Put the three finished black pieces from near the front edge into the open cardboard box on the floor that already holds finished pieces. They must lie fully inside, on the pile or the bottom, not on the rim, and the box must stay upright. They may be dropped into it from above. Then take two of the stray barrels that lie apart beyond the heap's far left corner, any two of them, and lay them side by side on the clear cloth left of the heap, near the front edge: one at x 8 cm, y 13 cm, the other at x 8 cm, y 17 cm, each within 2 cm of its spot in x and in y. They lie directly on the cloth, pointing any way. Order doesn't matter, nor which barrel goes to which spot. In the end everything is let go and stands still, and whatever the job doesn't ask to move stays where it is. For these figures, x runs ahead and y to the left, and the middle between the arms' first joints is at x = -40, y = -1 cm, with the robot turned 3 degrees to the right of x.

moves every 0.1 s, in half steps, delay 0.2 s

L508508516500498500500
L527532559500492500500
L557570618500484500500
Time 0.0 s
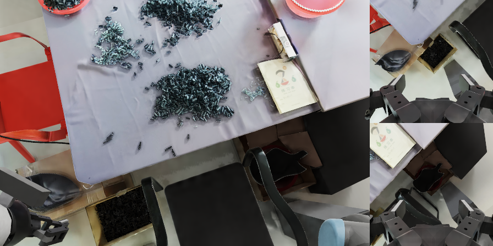C576 R616640285501600498589498455085 L425639235499600499590501457085

L594616675500476500500
L584604652500480500500
L611642673501474498500
L631674676501472498500
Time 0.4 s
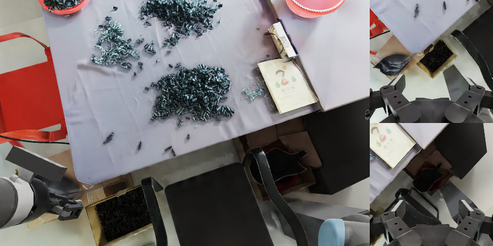C576 R616640285501600498589498455085 L430646247499600500593501462085

L610646639501476498500
L622666633498476499500
L616664611498478499500
L599644588498480499500
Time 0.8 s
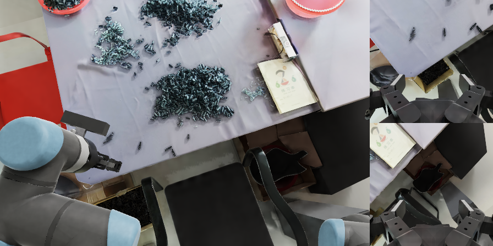C576 R616640285501600498589498455085 L444663268499600500596501472085

L573606560500486500500
L545568533500492500500
L525538517
L512520507
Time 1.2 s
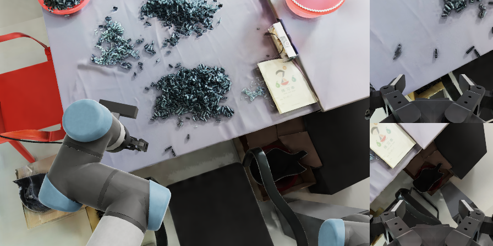C576 R616640285501600498589498455085 L455680279500600500598500480085

L506512502
L503506500
L501504498
hold
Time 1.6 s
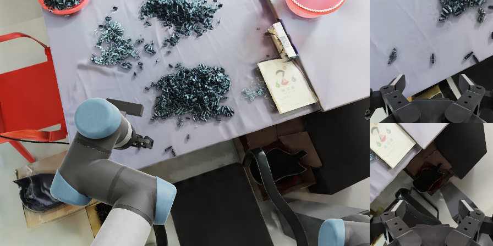C576 R616640285501600498589498455085 L458683281500600500598500481085

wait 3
L500528503
L504586511
L506644515
L505658514
L503628510
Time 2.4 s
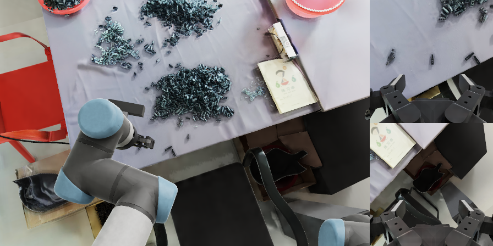C576 R616640285501600498589498455085 L458687281500600500598500481085

L500586503
L500548500
L498524499
L498512499
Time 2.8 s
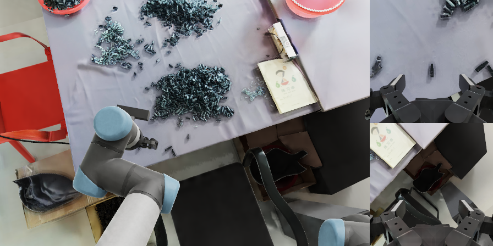C576 R616640285501600498589498455085 L459702283500600500598500481085

L498506499
hold
hold
hold
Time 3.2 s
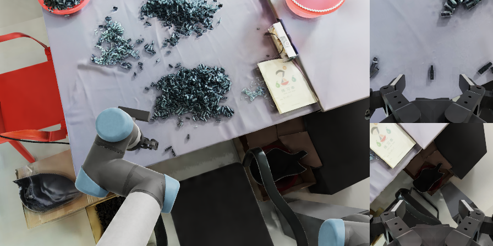C576 R616640285501600498589498455085 L459705283500600500598500481085

hold
hold
L500502500500500500460
L500504500500498500460
L500508500500498500460
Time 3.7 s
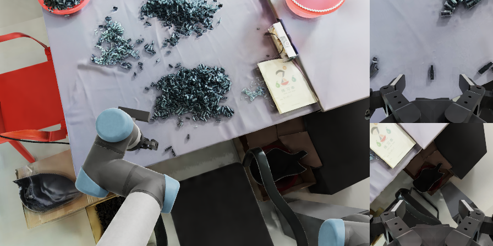C576 R616640285501600498589498455085 L459705283500600500598500481085

L500510500
L500512500500500500460
L498514499500500500462
L498514499500500500476
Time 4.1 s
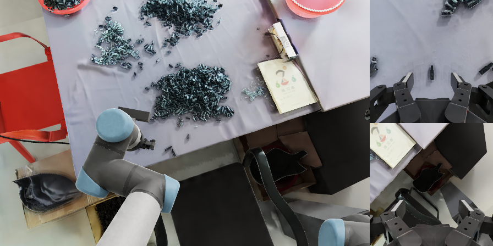C576 R616640285501600498589498455085 L459706283500600500598500482053

L498514499500500500477
L500516500500500500486
L500518500
L500516500
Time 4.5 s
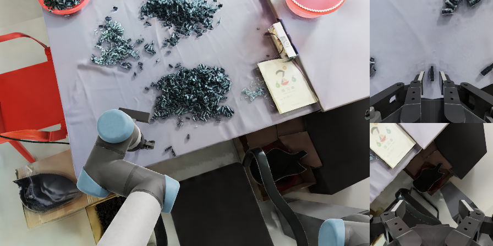C576 R616640285501600498589498455085 L458707283500600500598500482023

L500514500
L500510500
L500506500
L500504500
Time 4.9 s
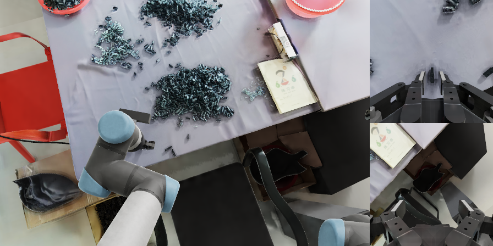C576 R616640285501600498589498455085 L458709283500600500598500482022

hold
L500502500500500500478
L500500500500500500478
L500500500500500500478
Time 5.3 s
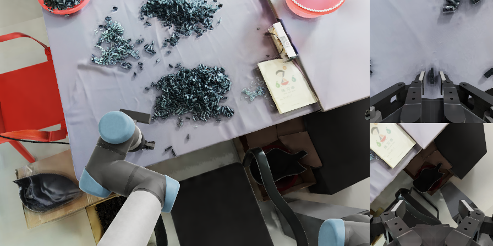C576 R616640285501600498589498455085 L458710283500600500598500482022

hold
L500500500500500500490
L500500500500500500494
L500500500500500500494
